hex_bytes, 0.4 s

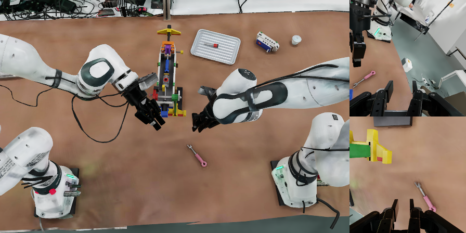R 100 1061 446, -43 88 -20, 89 45 4, 25. L -54 914 402, 62 43 -65, -32 -62 -72, 40. Camera 1221, 0 90 43, 100 0 0

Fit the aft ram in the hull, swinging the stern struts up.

9437416EFAA77E9A6EB5395878996E8FB550A16886
